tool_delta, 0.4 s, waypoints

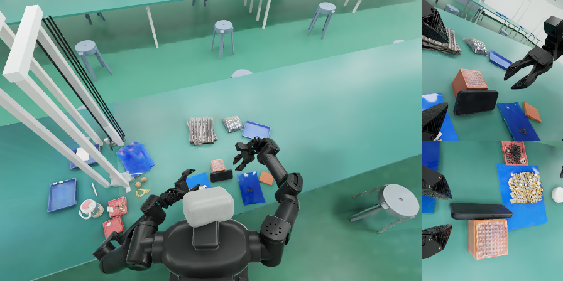R 160 1251 598, -49 85 -18, -20 9 98, 40. L -80 1190 502, 63 39 67, 24 72 -65, 92. Camera 1375, 0 84 54, 100 0 0

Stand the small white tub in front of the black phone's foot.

R500500500500500500501 L395479457539467416501
